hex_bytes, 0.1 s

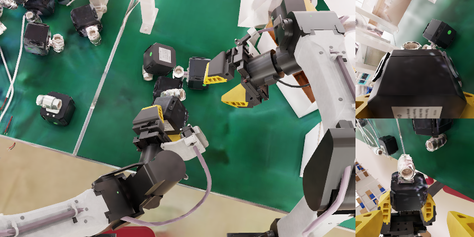R 96 664 324, -76 65 -7, 64 71 -29, 60. L -12 713 267, 19 35 92, 49 78 -40, 66. Camera 864, 2 93 36, 100 -2 0

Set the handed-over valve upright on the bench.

8068017FB80D8057F76068428557E282287C79A77C
